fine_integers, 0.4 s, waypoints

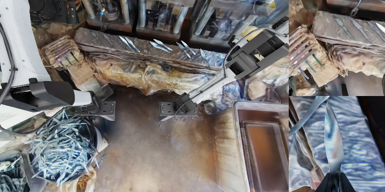R 260 -501 635, 19 29 -94, 85 -53 1, 12. L 273 278 831, 50 2 -87, 1 -100 -1, 98. Camera -136 -4 1216, 29 -5 -96, 0 -100 5
26037,-50097,63456,-25729,-14288,-4588,1151,27263,27760,83060,-30173,-127,-8110,9820

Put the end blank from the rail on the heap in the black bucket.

24925,-49232,66194,-25727,-14356,-4586,0,27255,27758,83064,-30174,-129,-8110,9820
